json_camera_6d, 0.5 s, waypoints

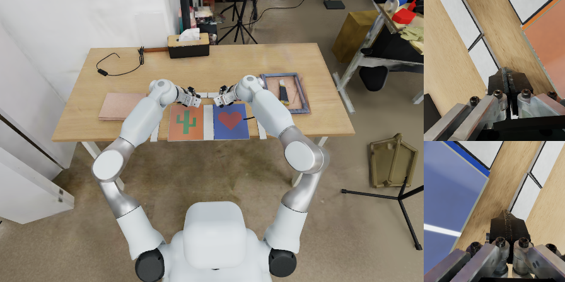R 31 -219 1189, -38 -6 92, -44 -86 -24, 0. L -70 -217 1191, 39 -9 92, -39 89 25, 0. Camera 886, -2 -55 -84
{"right": {"position": [0.031, -0.219, 1.189], "rotation": [-0.810, 0.499, -0.307, -0.442, -0.864, -0.239], "gripper": 0.000}, "left": {"position": [-0.070, -0.217, 1.191], "rotation": [0.833, 0.457, -0.312, -0.390, 0.885, 0.255], "gripper": 0.000}}

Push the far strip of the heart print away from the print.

{"right": {"position": [0.031, -0.221, 1.175], "rotation": [-0.810, 0.498, -0.308, -0.441, -0.865, -0.238], "gripper": 0.000}, "left": {"position": [-0.070, -0.218, 1.173], "rotation": [0.832, 0.457, -0.316, -0.390, 0.885, 0.254], "gripper": 0.000}}
